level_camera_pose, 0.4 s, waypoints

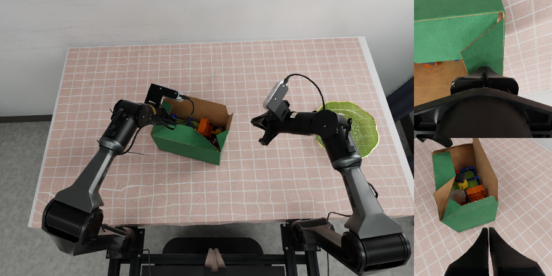R 130 666 317, -60 72 36, 52 1 85, 0. L -160 724 371, 15 89 42, -93 -1 36, 0. Camera 915, -2 93 37, 100 2 0
R533667329440572536552501585000 L460681343515589542407499536000

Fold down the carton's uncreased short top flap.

R532667329440572536552501585000 L464688342516589543407500536000
